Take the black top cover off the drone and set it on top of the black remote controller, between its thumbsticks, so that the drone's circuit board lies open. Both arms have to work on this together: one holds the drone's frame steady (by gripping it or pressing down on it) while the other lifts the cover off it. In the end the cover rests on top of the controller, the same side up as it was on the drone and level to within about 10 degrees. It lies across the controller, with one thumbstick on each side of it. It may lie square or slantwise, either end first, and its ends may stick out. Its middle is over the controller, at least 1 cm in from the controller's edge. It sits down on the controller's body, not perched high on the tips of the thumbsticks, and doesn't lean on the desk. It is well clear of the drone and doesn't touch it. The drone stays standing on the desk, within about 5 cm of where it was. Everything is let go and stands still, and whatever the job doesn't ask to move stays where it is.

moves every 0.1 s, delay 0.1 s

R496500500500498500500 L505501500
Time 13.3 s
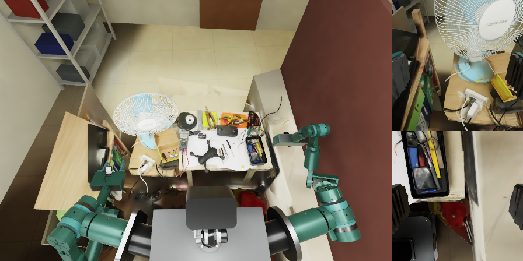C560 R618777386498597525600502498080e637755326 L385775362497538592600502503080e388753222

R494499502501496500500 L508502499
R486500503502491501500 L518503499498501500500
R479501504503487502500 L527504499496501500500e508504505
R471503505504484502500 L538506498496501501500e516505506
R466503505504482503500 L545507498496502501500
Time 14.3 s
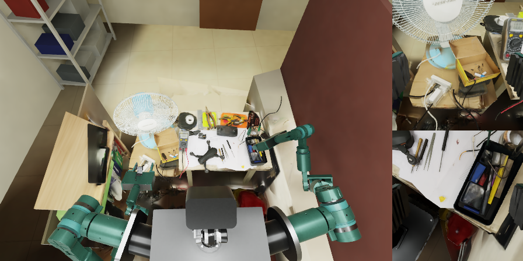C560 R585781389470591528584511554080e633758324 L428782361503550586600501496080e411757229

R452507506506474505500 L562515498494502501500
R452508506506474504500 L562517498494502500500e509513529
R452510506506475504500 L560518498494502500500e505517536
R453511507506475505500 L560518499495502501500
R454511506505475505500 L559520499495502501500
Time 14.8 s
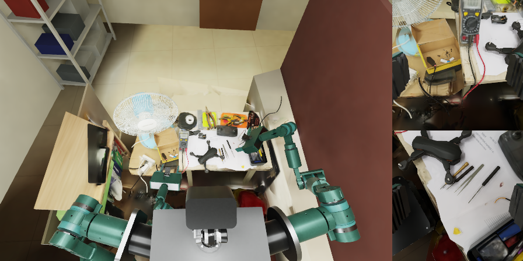C560 R558786392450585517547510588080e625757327 L463791360507561579600500491080e422761243

R456512506505476504500 L558520499495502501500e511512548
R457514506506476504500 L555522499494502501500e511509552
R461515505505477504500 L549522500495502501500
R465516504505479504500 L546523500496502500500
R471517504504484503500 L538524500497502500500e511499544
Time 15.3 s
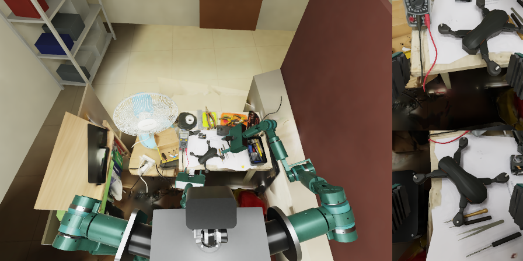C560 R534794394437578499503504600080e614752335 L495803359510568572599500486080e430765266

R476517503503489502500 L531523501498501501500e510497542
R483515503502495500500 L521523502
R488515502 L514521502
R494512501 L506516501
R499507501 L500510502e497500515
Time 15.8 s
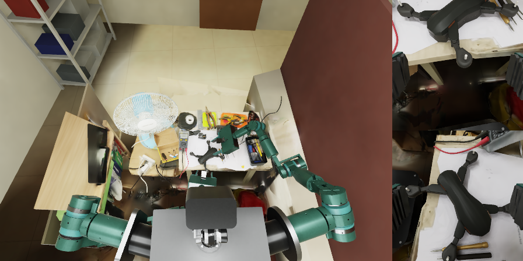C560 R523802394435576493490501600080e604748338 L509815359511571570599500484080e435763281

R502504502 L498506501e496500513
R503502502 L497502502
R503501502 L497501501
R503501502 L497501501
R503501502 L497502501
R502501501 L497502501
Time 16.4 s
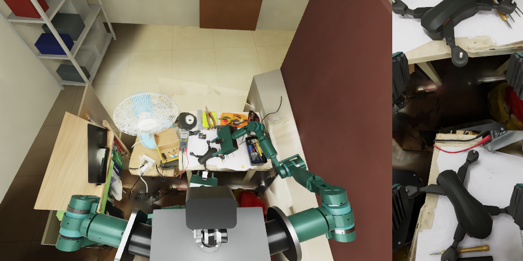C560 R522803394435576493490501599080e603748338 L510816359512571570599499484080e435763285

L498501500
hold
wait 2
L501506505500500500469
R500500500 L502513510500500500469
R501502500 L504519514500499500478
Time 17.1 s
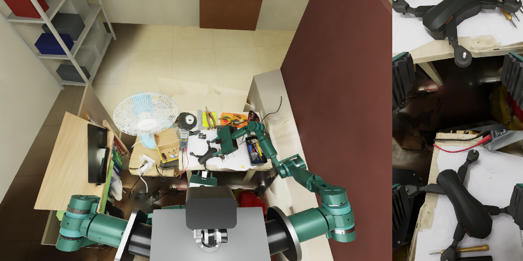C560 R522803394435576493489500599080e603748338 L509819360511570570599500485066e435762286

R501504499 L504523518500499500489e508492523
R501505499 L504522518e508491524
R501505499 L503520518
R501505499500499500500 L502514512500500501491
R501506499 L503508507500500500491
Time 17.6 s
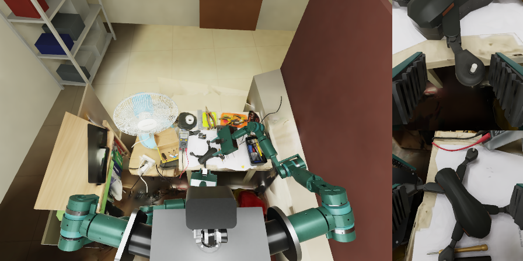C560 R522805394436576493489500599080e603748338 L510831369509571570599500486048e439759294

R500506500 L501504504500500500471
R500507499 L500501501500500500473
R500506499 L500500500500500500483
R500506499 L500500500500500500492e498498510
R500506500 L497500499500503500492e487503513
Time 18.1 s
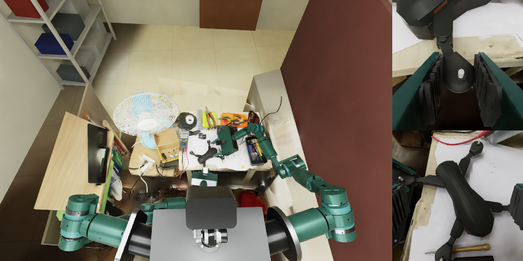C560 R523808394436576493488499599080e603748338 L511832370510571570599500486025e439758296

R499506500500499501500 L494500500500506500492
R499506499 L489502497500510500490
R499506499 L485501496500515500490
R499505500 L481503497499517501490
R498504500 L480503497499518501490
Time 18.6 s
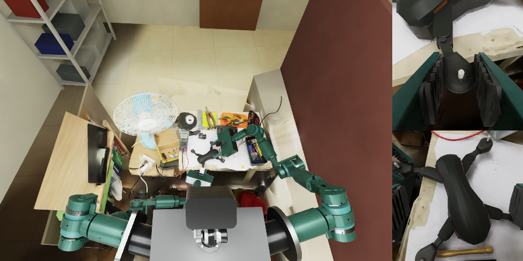C560 R523811394436576492487499599080e603749338 L508831370521570568596500471024e426763301

R499504500 L482503499499517500490e452501521
R499503500 L484504502499516500490
L488505502499512501490
R500501500 L492504500499507501490
L497503497499504500490
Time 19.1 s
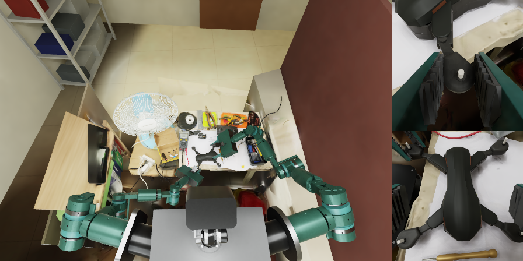C560 R522814393435576492487500599080e602749338 L499832372539571559583500445024e403764309

L498504496
L499504495
L500504495
L500504495
L499504495
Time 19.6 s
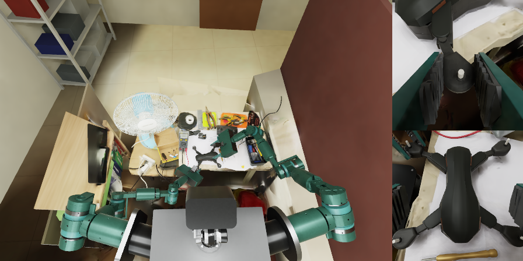C560 R522814393435576492488500599080e602749338 L499831372542570558581500442024e401763310

L500503497
L500502498
hold
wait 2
R497504499
R494508499499501500500
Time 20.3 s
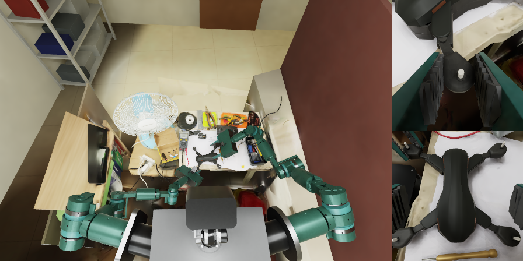C560 R522814393435576492488500599080e601749338 L499832371542571557581500441024e401763311

R491513498499502500500
R490517498500502500500
R490518498500502500500
R491518498500502499500
R493516498500501500493
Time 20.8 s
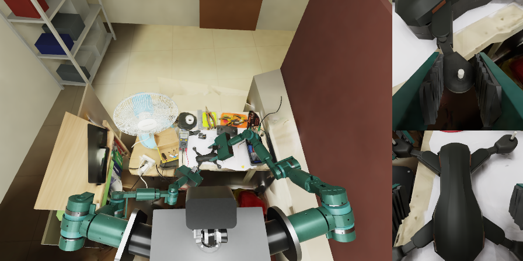C560 R518823392435576494491501600080e597748337 L499832371542571557581500441024e401763311

R494514499500501500493
R496510500500501500492
R497505500500500500494
R499502500
hold
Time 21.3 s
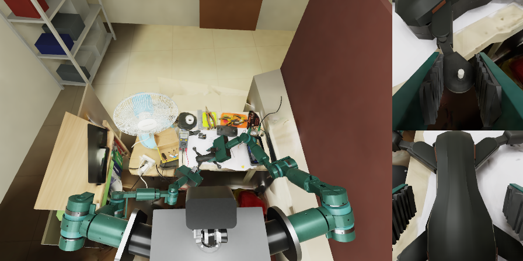C560 R515828392436576494492501600070e593747337 L499832371542571557581500441024e401763311

hold
hold
R500501500500500500479
R500501500500500500479
R500500500500500500488
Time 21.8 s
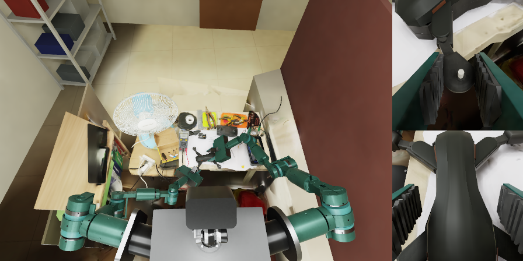C560 R515829392436576494492501600058e593747337 L499832371542571557581500441024e401763311

R500500500500500500493
R500500500500500500493
R500500500500500500493
R500496500500500500505 L500500500500500500505
R500492500
R501484500500501500500
R501477502500503500500
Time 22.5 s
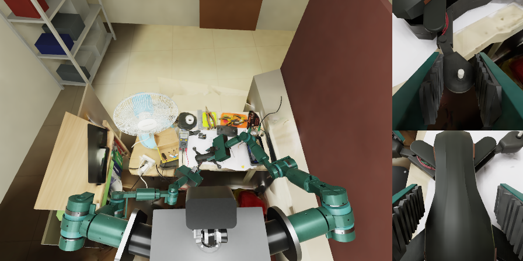C560 R514826392436576495492500600056e593747337 L499832371542571557581500441024e401763311

R507474507500516500500
R512471513500529500500
R520479519501532500500
R526486525501534499500
R528493529501535499500 L502500499500497500500
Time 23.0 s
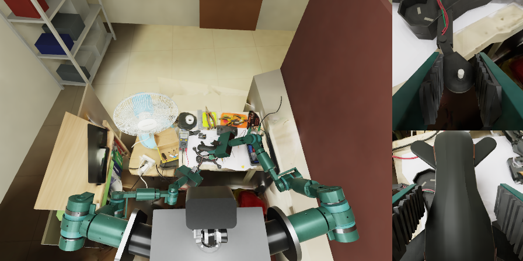C560 R521811400439576523536501593056e601759323 L499832371542571557581500441024e402763310

R528497530501535500500 L504500497500494500500
R528500530500535500500 L510499494500490500500
R528503530500535500500 L513500493500485500500
R527504530500535500500 L517499496500483500500
R526505530500536499500 L519499499500482500500
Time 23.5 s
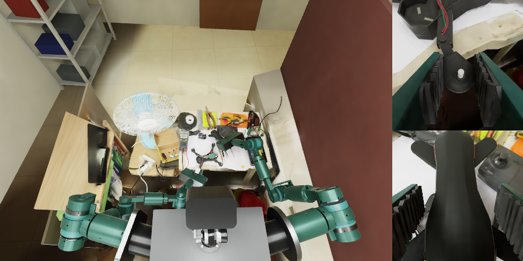C560 R537811418468576556588501548056e591762313 L503832369530571564591500458024e413764305

R524507528501534499500 L519499500500483500500
R521508527501531500500e469477518 L518499501500485500500
R517509523500524500500e485479526 L514498501500489500500
R513508521500517499500 L510498501500493500500
R508507514500509499500 L506499500500497500500
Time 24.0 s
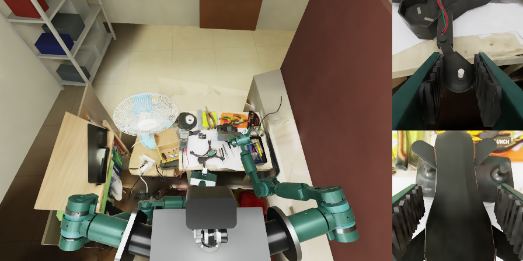C560 R550817431504577563600501493055e574753318 L511832370511571570599500484024e437758299

R502504509 L502500500e501497509
R501503504e510501507 Le498498509
Re509503503
hold
hold
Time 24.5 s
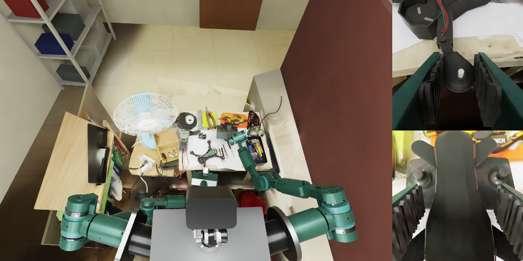C560 R550819434507577563599501488055e574749324 L511832370510571570599500486024e439757301

hold
hold
R502502504
R504505508
R504510509501499500500
R504514510e511494515
